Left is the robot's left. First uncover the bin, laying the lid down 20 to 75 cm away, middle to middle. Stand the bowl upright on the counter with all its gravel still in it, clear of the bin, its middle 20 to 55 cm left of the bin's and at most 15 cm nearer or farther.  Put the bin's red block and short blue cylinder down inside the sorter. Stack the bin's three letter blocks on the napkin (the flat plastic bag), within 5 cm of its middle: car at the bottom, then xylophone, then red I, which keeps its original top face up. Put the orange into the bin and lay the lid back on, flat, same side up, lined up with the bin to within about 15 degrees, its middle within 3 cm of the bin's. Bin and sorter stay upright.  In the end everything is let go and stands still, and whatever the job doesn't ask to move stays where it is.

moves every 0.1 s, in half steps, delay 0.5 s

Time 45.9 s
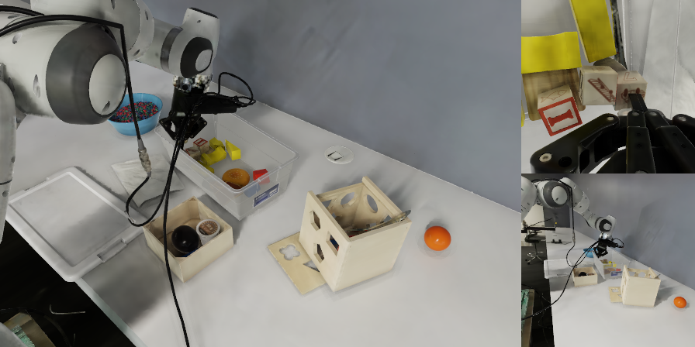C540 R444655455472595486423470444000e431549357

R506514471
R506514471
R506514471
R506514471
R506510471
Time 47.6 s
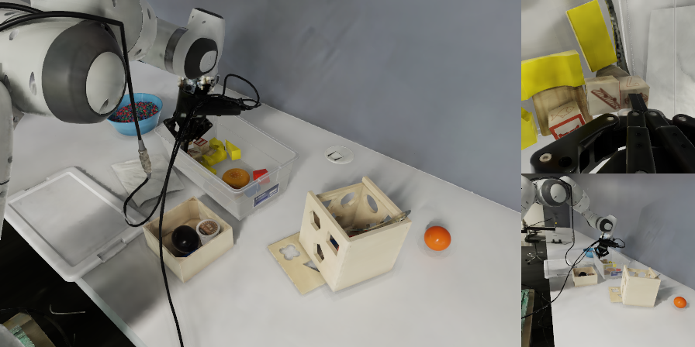C540 R448653454472595488415469458000e432547355

R505474482493558503500
R505476482493558503540
R503478483495558503540
R499480483495558503540
R496484482495560503534
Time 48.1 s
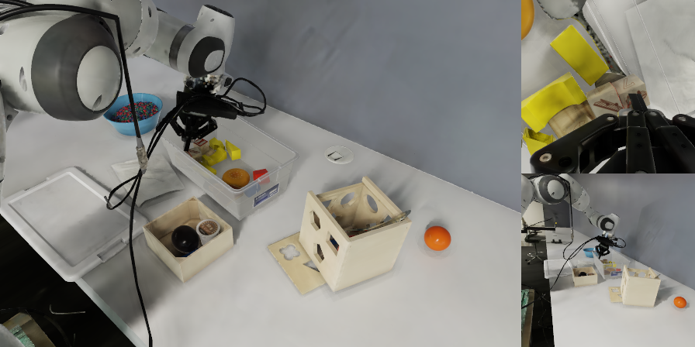C540 R450650453468594492406467488000e432546353

R491486482495560503525
R490488483494560501515
R489488481492558502506
R489486481492558502500
R491486480493558503500
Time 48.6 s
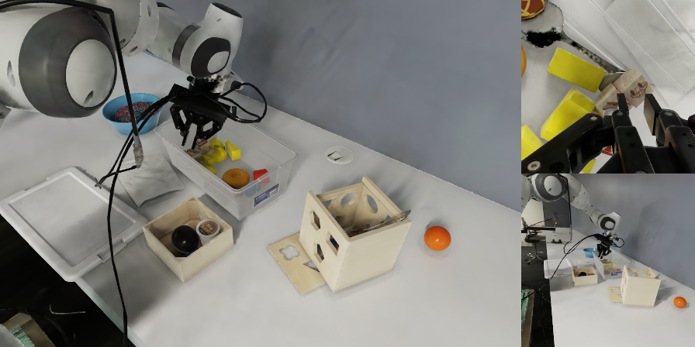C540 R452648453466594499408467522031e431543351

R493488481495560503500
R492488479495560503500
R492490479494558501500
R490492478495550503500
R488496479496540502500
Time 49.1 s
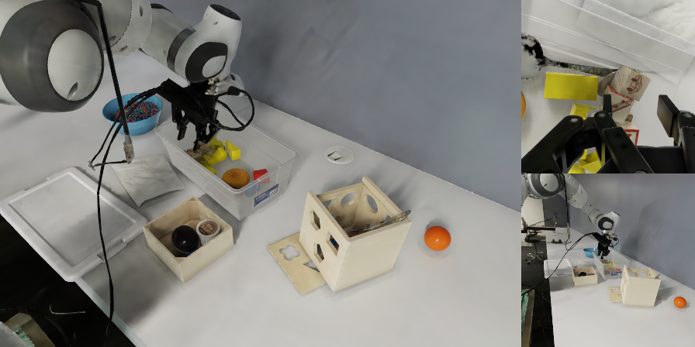C540 R451648454467594505422470555047e429540349

R489502481499528503500
R489508481501516502500
R488510484502510504500
R488510484502508504500
R491508486502506504500
